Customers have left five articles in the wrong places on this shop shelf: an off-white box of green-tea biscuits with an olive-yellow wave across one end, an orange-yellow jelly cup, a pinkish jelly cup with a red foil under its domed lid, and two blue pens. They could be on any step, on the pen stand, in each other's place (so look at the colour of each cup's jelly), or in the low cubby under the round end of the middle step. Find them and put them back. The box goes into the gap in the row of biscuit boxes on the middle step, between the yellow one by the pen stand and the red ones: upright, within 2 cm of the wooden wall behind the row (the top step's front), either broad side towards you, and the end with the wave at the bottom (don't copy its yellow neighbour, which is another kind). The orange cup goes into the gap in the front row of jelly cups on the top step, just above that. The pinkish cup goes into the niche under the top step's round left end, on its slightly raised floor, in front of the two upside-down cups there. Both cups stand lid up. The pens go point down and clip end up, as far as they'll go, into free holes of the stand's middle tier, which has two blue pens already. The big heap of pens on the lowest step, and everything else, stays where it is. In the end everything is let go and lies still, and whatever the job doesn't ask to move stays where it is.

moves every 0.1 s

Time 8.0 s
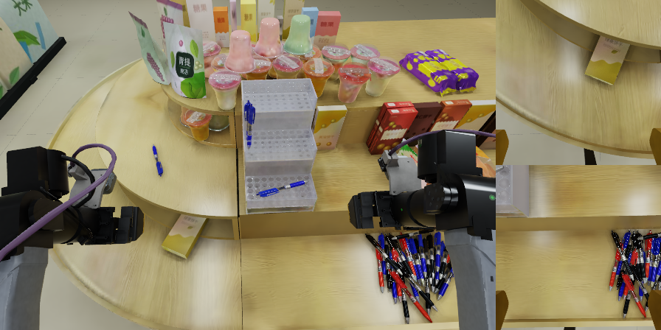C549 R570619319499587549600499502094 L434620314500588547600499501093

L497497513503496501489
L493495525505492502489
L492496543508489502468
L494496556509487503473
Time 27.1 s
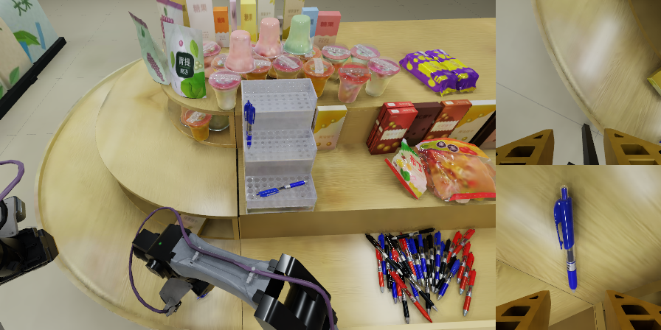C549 R475677309516597520427497569033 L404622299479589539587500549030

R510496501500500497500 L496494505504500502500
R511496501500500497500 L496494505504500502500
R511495500500500496500 L496494505504500502500
R511495500499500496500 L496494505504500502500
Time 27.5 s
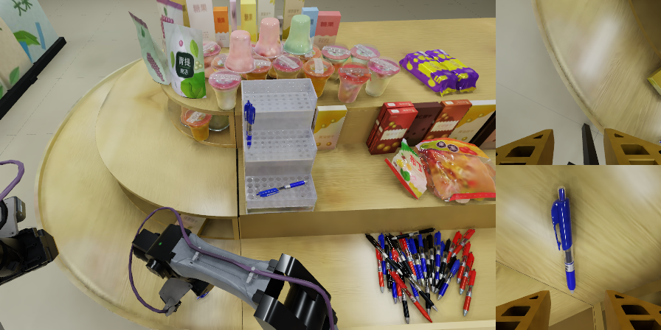C549 R475677309515597521427497569033 L404622299479590539587500549030

R511495500499500496500 L495494505504500502500
R511495500499500496500 L495494505503500502500
R511495500499500496500 L496494505503500502500
R511495500499500496500 L496494505503500502500
R511495500499500496500 L496495505503500502500
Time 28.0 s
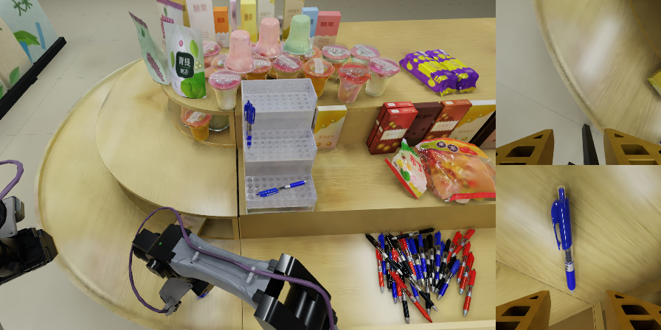C549 R475677309516597521427497569033 L403621299478589539587500549030

R511495500499500496500 L496495505503500502500
R510495499500499497500 L496495505503500502500
R507496499 L496495505503500502500
R504496499 L496495505503500502500
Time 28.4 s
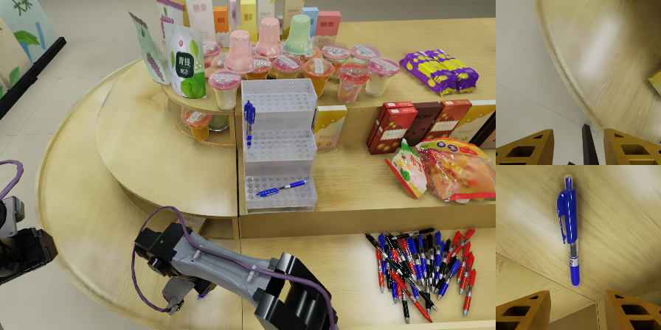C549 R477677309518596520427499568033 L403621299478589539587500549030

R503496498 L496495505503500502500
R503496498 L496495505503500502500
R503496498 L497497504
R503496498 L498498502
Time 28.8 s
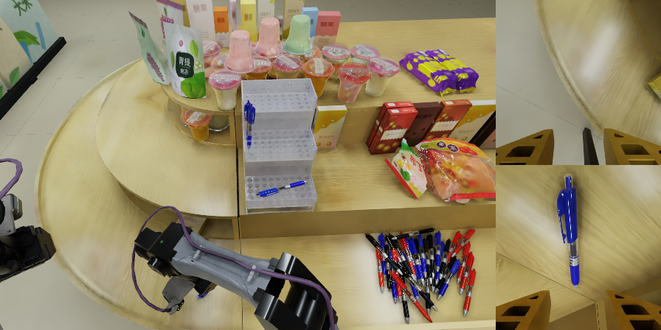C549 R477677309518596521427499568033 L403620300477588541587500549030

R503496498
R503496498
R503496498
R503497498
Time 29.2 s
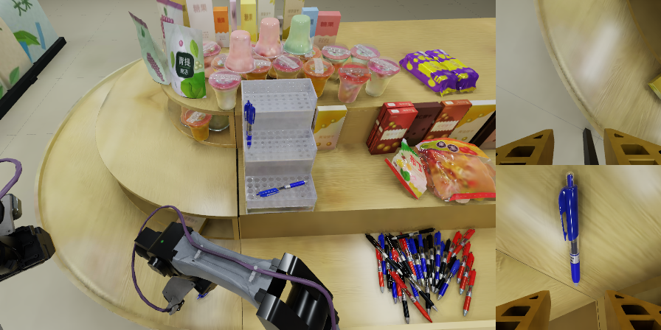C549 R477676309518596521427499568033 L402620300476588541587500549030

R502500498
R502502498
R501502499
R501502499
R501502499
R501502499
R501502499
R501502499
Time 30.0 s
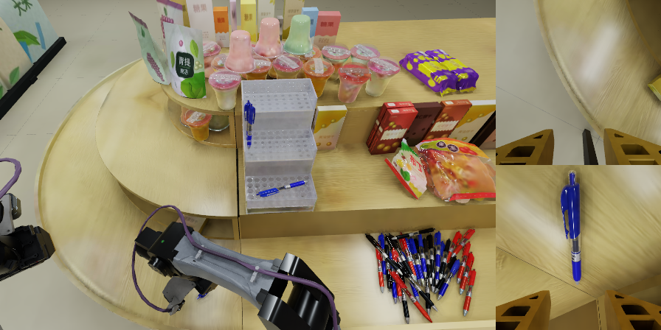C549 R478676309518596521427499568033 L402620300476588542587500549030

R501502499
R501502499
hold
hold
hold
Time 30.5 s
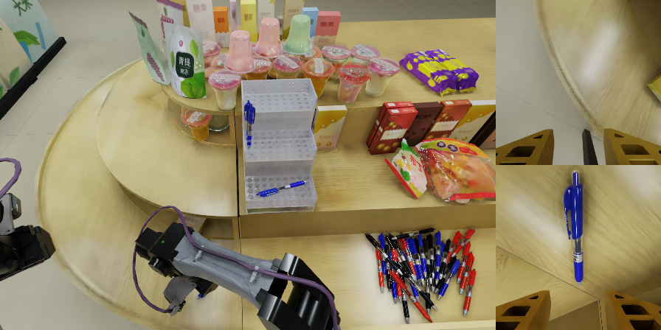C549 R478676309519596520427500568033 L402620300477588542587500549030

hold
R493498505502500505500
R488497510505499510500
R492520512504499507500
R497543513502500503500
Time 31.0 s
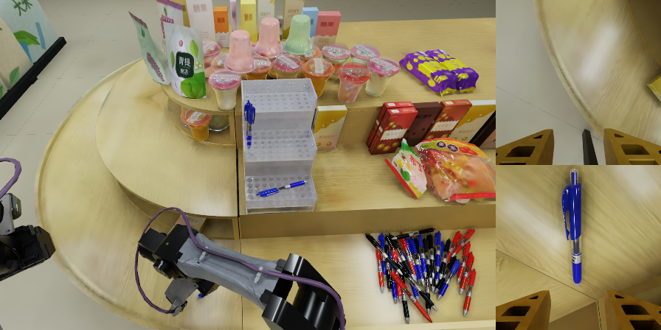C549 R479678309516596522426497567033 L402620300477588542587500549030

R499549513
R498546513500500501500
R495539512
R495536510
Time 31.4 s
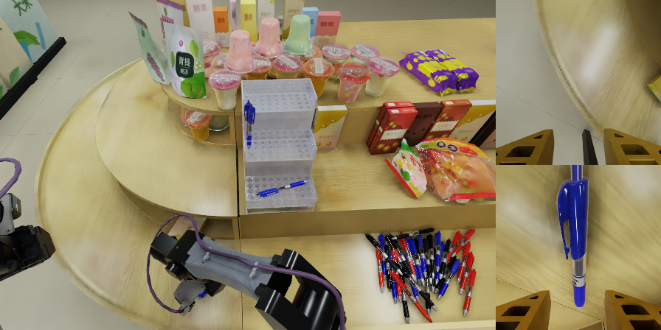C549 R481687312516596522426496568033 L402620300477588542587500549030

R496531508500500500500
R496528506
R497521504499500499500
R499515502
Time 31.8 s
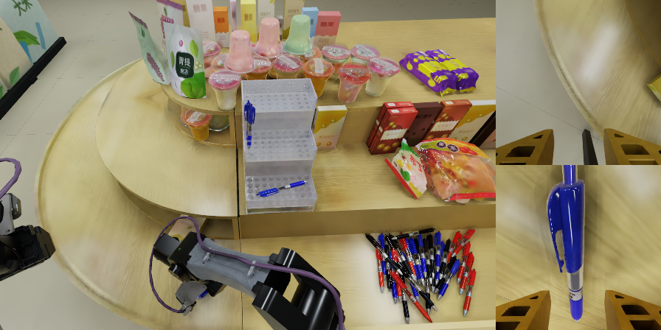C549 R481689312515596523426496567033 L402620300477588542587500549030

R500512501
R500511501
R500511501499501498494
R500512501499501498494
R500511501499501498488
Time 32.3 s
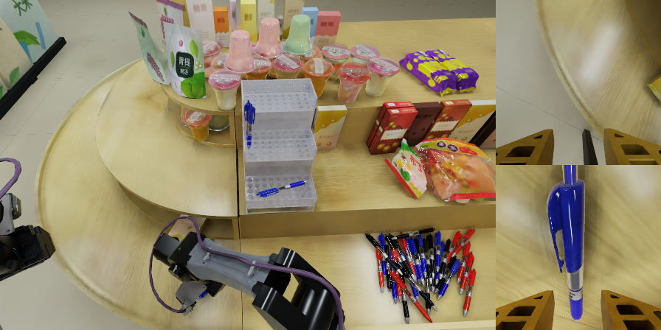C549 R481689312515596523426496567026 L402620300477588542587500549030

R500511501499501498488
R500512501498501498488
R500512501498501498490
R500511501499501498492
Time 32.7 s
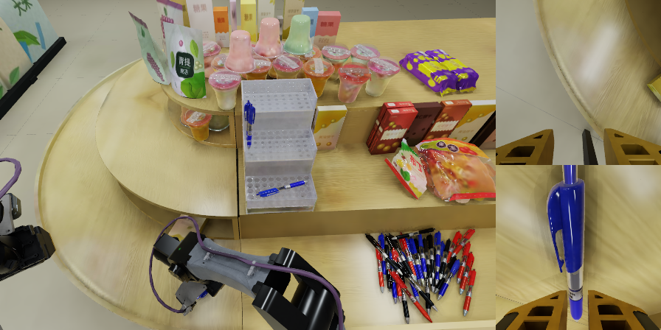C549 R481689312515596523426496567008 L402620300477588542587500549030

R500512501499501498494
R500512501498501498495
R500512501
R500512501
R500511501
R497494502500501500504
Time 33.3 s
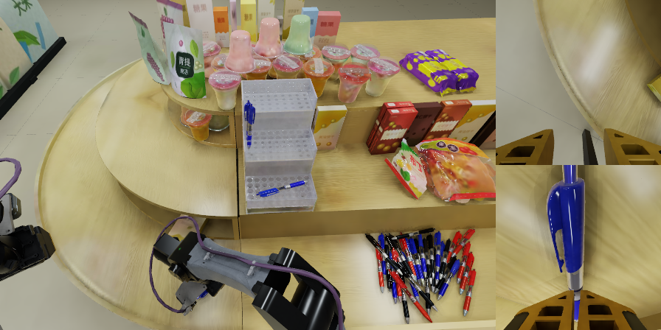C549 R481690312515596523426496567000 L402620300477588542587500549030

R494477502501501503500
R493471503501501504500
R493469503501501504500
R495473502501501504500
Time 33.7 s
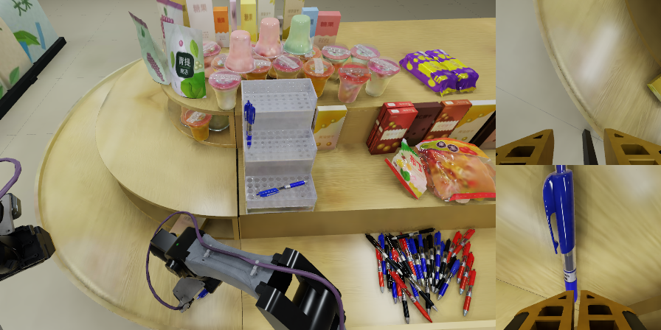C549 R480685313515596523426495567000 L402620300477588542587500549030

R496477501501501503500
R497484500
R496487501501501503500
R496489501501501503500
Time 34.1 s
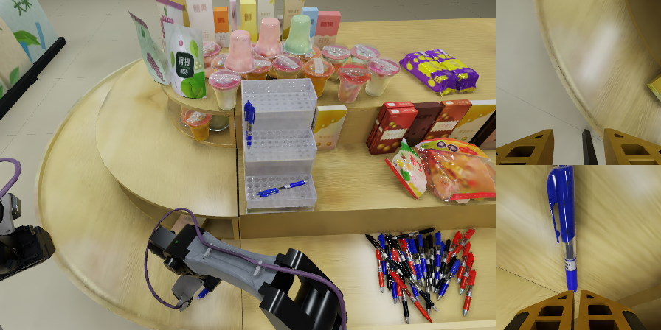C549 R480682313515596523426495567000 L402620300477588542587500549030

R495489501501501504500
R499500500500501500500
R503511498498500497500
R503511498498500497500
R503510498498500497500
R503510498498500497500
R503510498498500497500
R503510498498500497500
R503510498498500497500
R503510499
R502509499
R502506499
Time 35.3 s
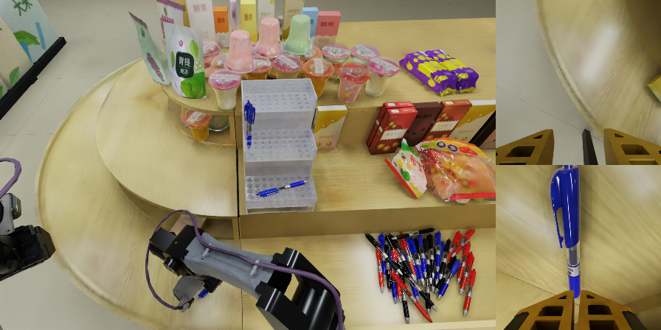C549 R481684313516596522426497567000 L402620300477588542587500549030

R501503499
R501502500
R501502499
R501502499
R501502500
R501502500
R501502499
R501502499
R501502500
R501502500
R501502500500500500530
R501502500500501500530
R501502500500500500518
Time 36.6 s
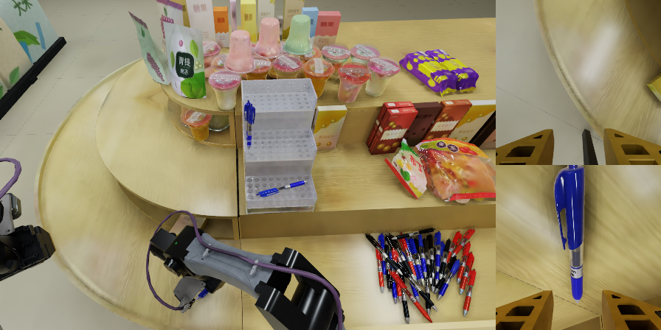C549 R481685312517596521426498567029 L402620300477588542587500549030

hold
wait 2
R496512498499502501500
R494524495
R494531495498503501500
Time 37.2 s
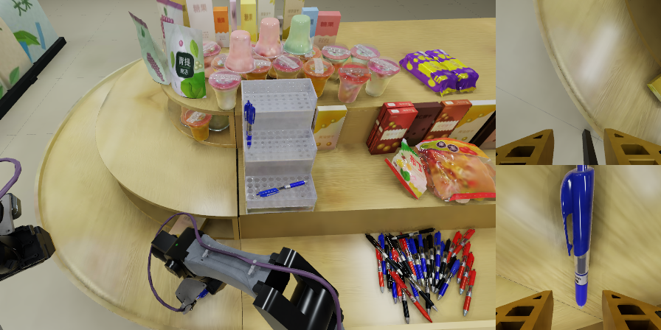C549 R482686312518596521426500567029 L402620300477588542587500549030

R494532495499502502500
R493526499499502503500
R493521502500501504500
R494521502500501503500
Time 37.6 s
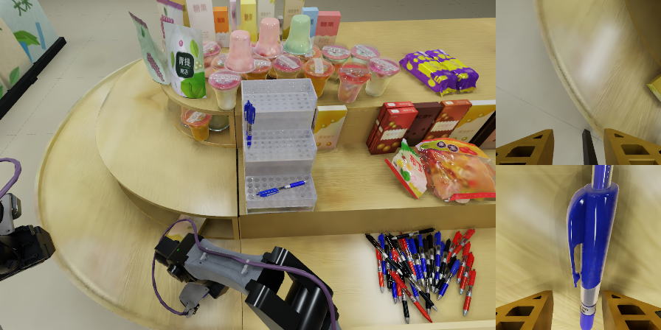C549 R483692311521596519426503567029 L402620300477588542587500549030

R496523501
R494511503501501503500
R493499504502500504500
R493500504501500504500
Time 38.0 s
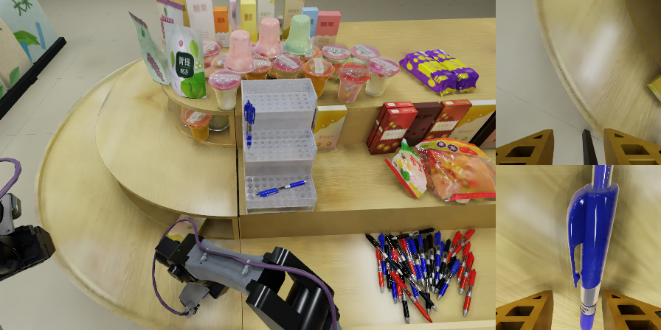C549 R483692311521596520426502567029 L402620300477588542587500549030

R492500504502500504500
R492501504502500504500
R492501504502501504500
R492500504502501504500
R492500504502500504500
R492501504502500504500
R492500504502501504500
R492501504502500504500
R492501504502500504500
R492500504502501504500
R492501504502501504500
R492500504502500504500
R493500504501500504500
R494500503501500503500
R494500503501501503494
R494500503501501503494
R494500503501501503488
R494500503501501503488
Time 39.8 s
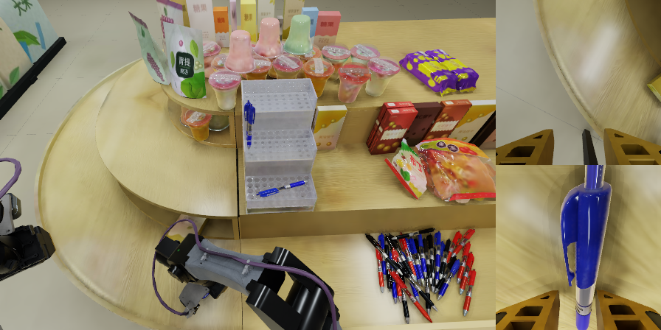C549 R483692311521596520426502567018 L402620300477588542587500549030

R494500503501501503489
R495500502501501503492
R496500502501500502494
R496500501500500502494
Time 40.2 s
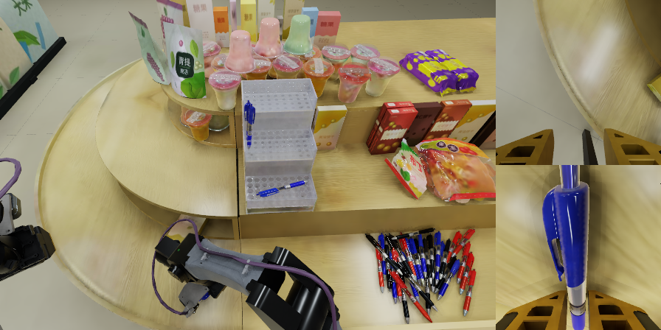C549 R483693311520596520426501567010 L402620300477588542587500549030

R496500501500500502495
R497500501500500502495
R500489499500501501504
R503478497499501500500
R503472497
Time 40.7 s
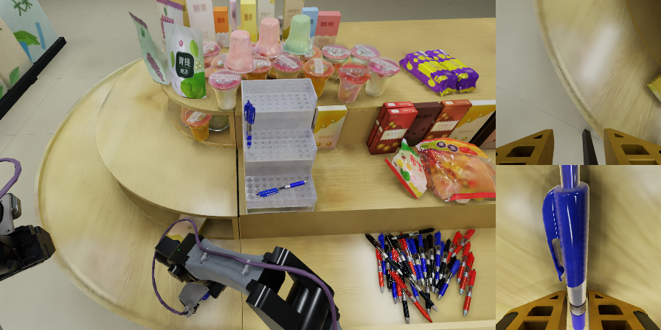C549 R483692311521596520426502567010 L402620300477588542587500549030

R501467498500501501500
R500468498
R500470498
R500473498
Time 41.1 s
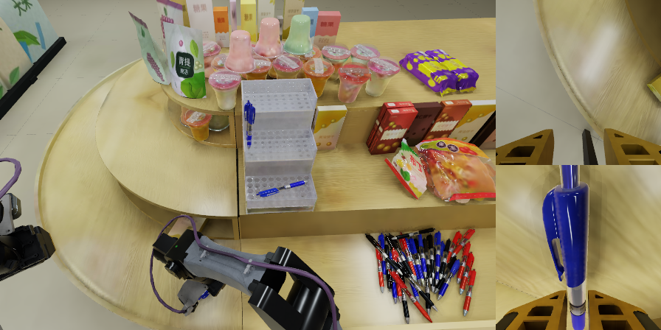C549 R483689311522596519426503567010 L402620300477588542587500549030

R500476499501501503500
R500478499501501503500
R500478498501501503500
R498483500501500504500
R496488501501500504500
R496488501501500504500
R495487501502500504500
R495487501502500504500
R495487501501500504500
R496487501501500504500
R495487501502500504500
R495487501502500504500
R495487501502500504500
R495487501502500504500
R495487501502500504500
R495488501501500504500
R496489501501500503500
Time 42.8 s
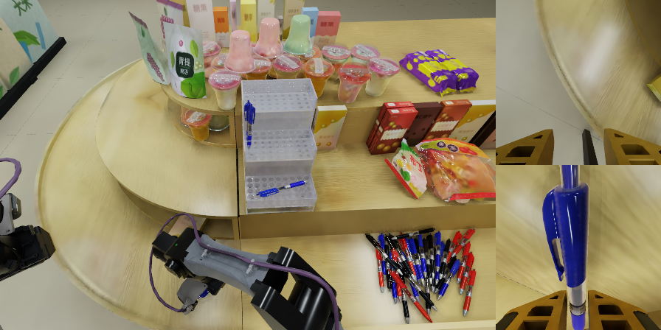C549 R483687312520596520426502568010 L402620300477588542587500549030

R496492500
R497494500
R497495500
R497495500
R497495500
R497495500
R497495500
R497495500
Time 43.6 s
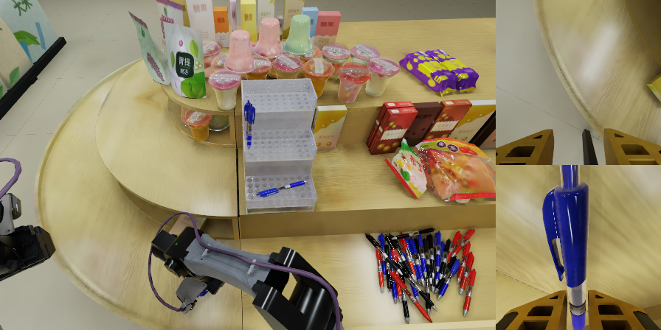C549 R482686312519596521426500568010 L402620300477588542587500549030

R499496499
R500497499
R501498498
R501498498
R501498498
R501498498
R501499498
R501498498
R501498498
R501499498
R501499498
R502490501500506504500
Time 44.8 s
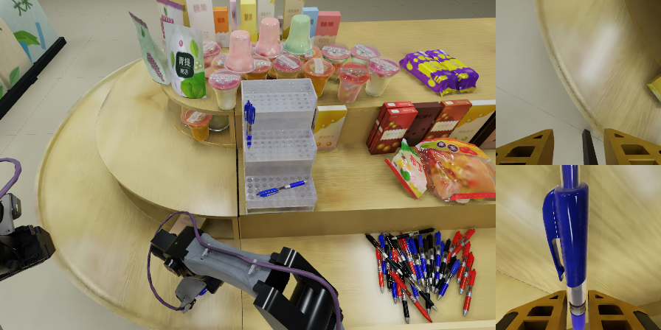C549 R482685312519596521426500568010 L402620300477588542587500549030

R503481503501513507500
R507465508502521513500
R511454513502527516500
R517440518503533522500
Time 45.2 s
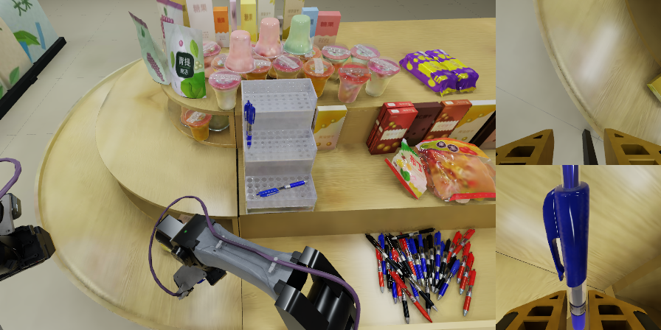C549 R483674316509597523441487580010 L402620300477588542587500549030

R519432521504537525500
R522428521504538528500
R520427522505538530500
R516431525506536532500
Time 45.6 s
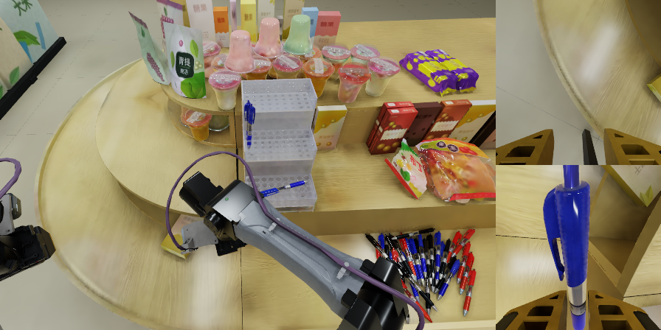C549 R490652324493595531475468591010 L402620300477588542587500549030

R512433528507534534500
R510437530507531533500
R508439532508529533500
R507438537509527534500
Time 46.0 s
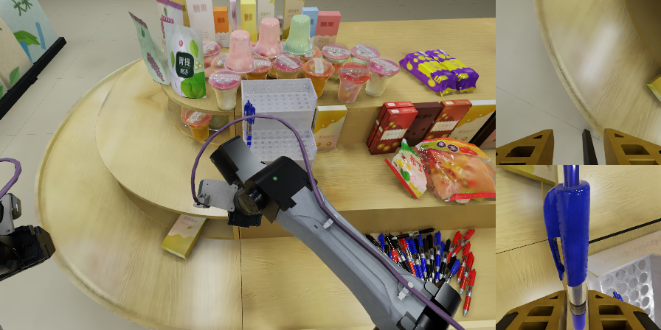C549 R499629332477586546521458588010 L402620300477588542587500549030

R507436541511526536500
R510429548514527539500
R513421553516528542500
R513424560517527543500
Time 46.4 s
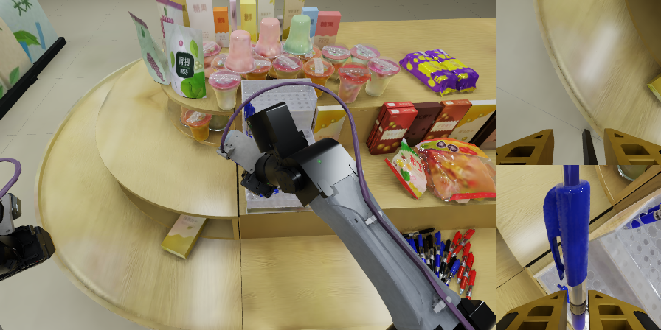C549 R507610344469570564559461571010 L402620300477588542587500549030

R513429565516526543500
R513434562517523541500
R512435559517521540500
R509451557515518536500
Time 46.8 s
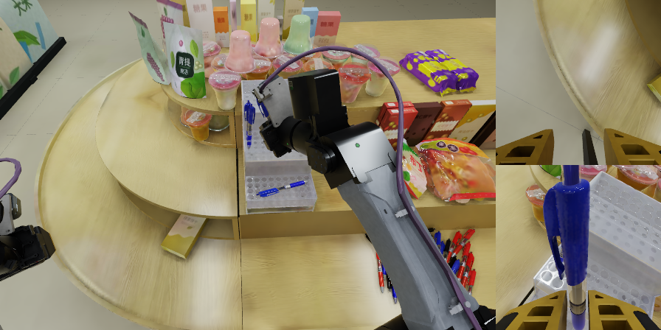C549 R515592357467549581584475549010 L402620300477588542587500549030

R509464556514515533500
R511468544515512528500
R513466533517510524500
R507485525514506518500
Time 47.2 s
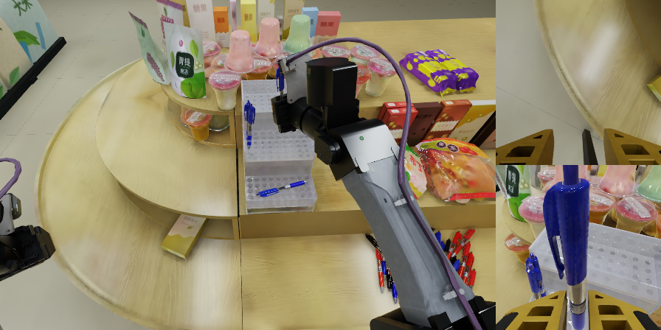C549 R522585368471532590595494532010 L402620300477588542587500549030

R504498519512504513500
R501501512511502510500
R499498510511501508500
R499490508511501507500
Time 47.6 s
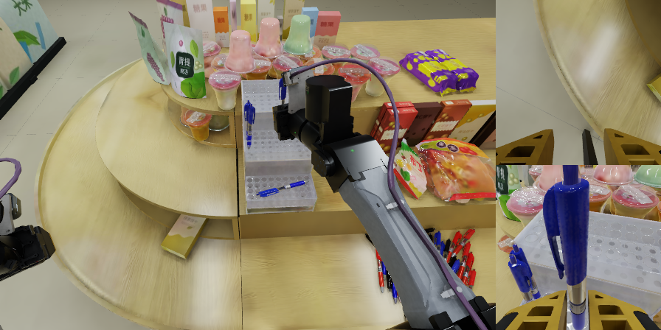C549 R523592370472530591596498530010 L402620300477588542587500549030

R499486507511501506500
R500483507511501506500
R500483507510501505500
R500485507508501505500
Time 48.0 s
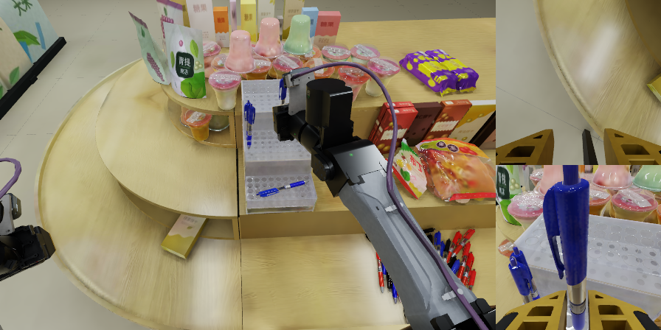C549 R523592370472527592596499529010 L402620300477588542587500549030

R500486507508501504500
R500493505504501503500
R501500504501501502500
R500500504
R500499504
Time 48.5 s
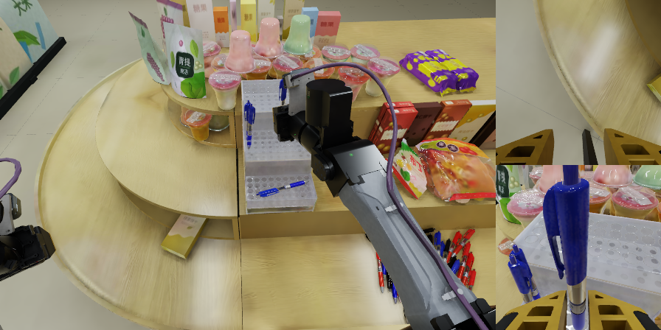C549 R523592370472528592596499529010 L402620300477588542587500549030

R500497505503501503500
R500496505503501503500
R500496505504501503500
R500496505504501503500
R500496505504501503500
R500495505504501503500
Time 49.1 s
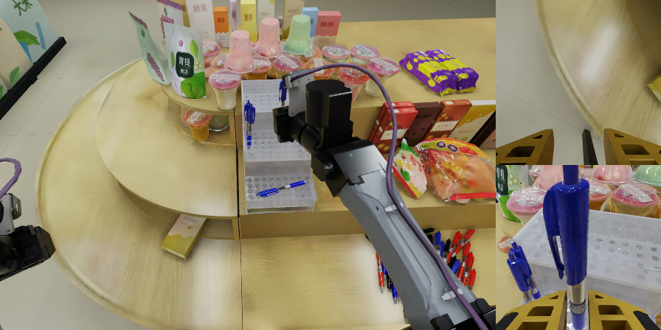C549 R523593370472529592596499529010 L402620300477588542587500549030

R500494505504501503500
R500493505504500503500
R500492505504500502500
R500492505505500502500
R500492505505500502500
R499489506507500502500
R499487507510500502500
R499490508510500502500
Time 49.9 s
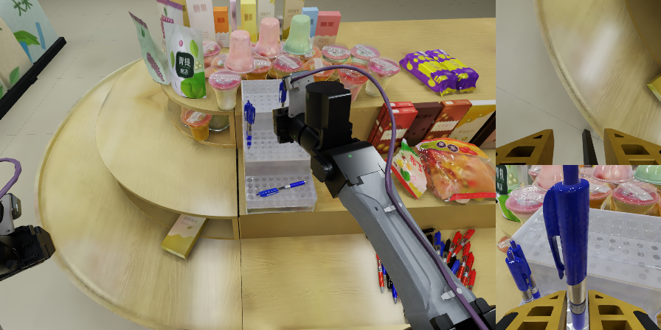C549 R523594370472528592596499529010 L402620300477588542587500549030

R499493508510500501500
R499494508510500501500
R500494508510500501500
R500496508510500501500
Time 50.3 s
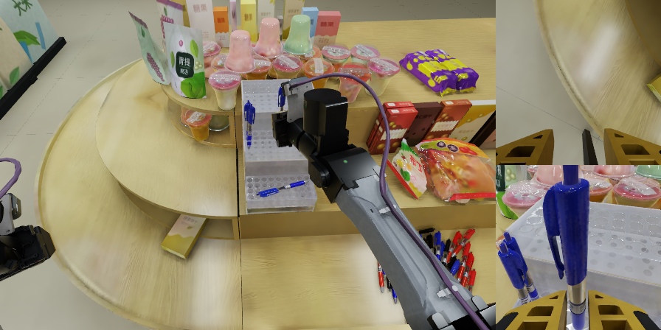C549 R522597371472527592596499529010 L402620300477588542587500549030

R500499508510500501500
R500501507509500501500
R501502507509500501500
R501501506509500501500
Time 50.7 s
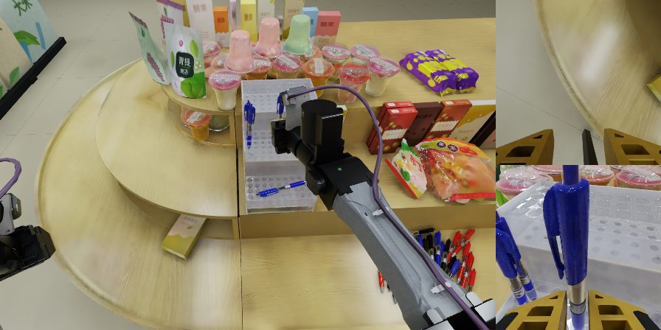C549 R522603371472527592596499529010 L402620300477588542587500549030

R501500505509500501500
R500500505509500501500
R500501505509500501500
R500504506508500500500
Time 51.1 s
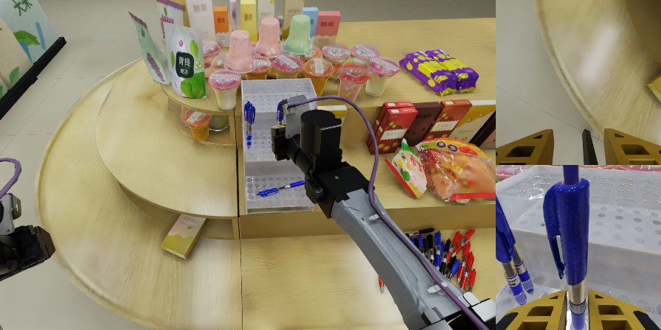C549 R522607371472526592596499529010 L402620300477588542587500549030

R500507506507500500500
R500504506508500500500
R500500506508500500500
R500493506508500500500
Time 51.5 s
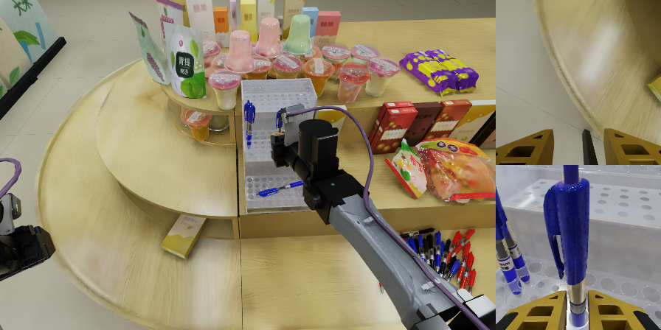C549 R522613371472526592596499529010 L402620300477588542587500549030

R500492506507500500500
R500492506507500500500
R500492506507500500500
R500494504504500500500
R500495503501500501500
R500495503
R499495503
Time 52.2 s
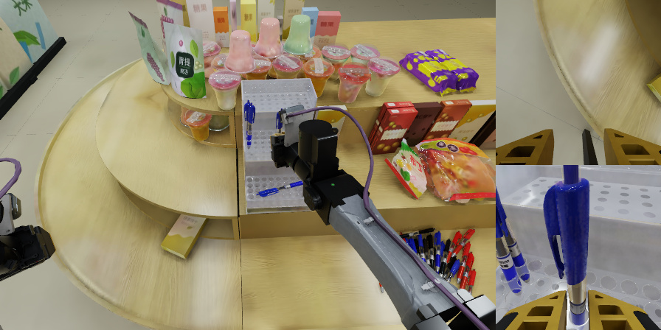C549 R522613371472527592596499529010 L402620300477588542587500549030

R499493503
R499494503
R500494503
R499493503
R499493503
R500494503
R500494503
R500493503
R499493503
R499494503
R500493503
R499495502
R499496501
R500496501502500501521
R500496501502500501521
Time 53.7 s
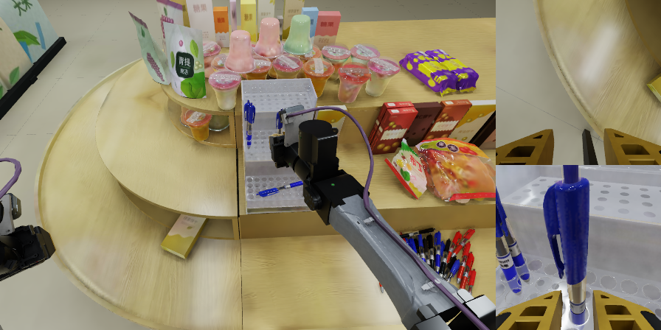C549 R522613371472527592596499529023 L402620300477588542587500549030

R499496501502500501513
R499496501
R499495501
R499495501
R499495502
R499495502
R499495502
R499495502
R499495502
R499495502
R499495502
R499495502
R499495502
R500495501
